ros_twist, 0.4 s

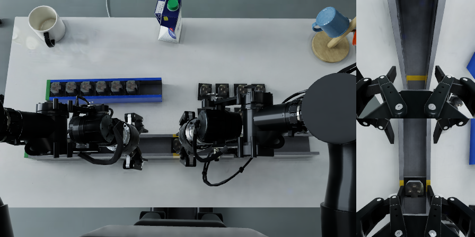R 274 -17 76, 0 26 -97, 100 -1 0, 46. L 271 82 57, -1 -31 -95, 100 -1 -1, 78. Camera 149 -1 904, 23 -1 -97, -1 -100 1

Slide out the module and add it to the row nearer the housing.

right_twist: {linear: {x: -0.001, y: 0.000, z: 0.001}, angular: {x: 0.00, y: 0.00, z: 0.00}}
right_gripper: {position: 0.040}
left_twist: {linear: {x: 0.003, y: 0.000, z: -0.002}, angular: {x: 0.00, y: -0.02, z: 0.00}}
left_gripper: {position: 0.072}
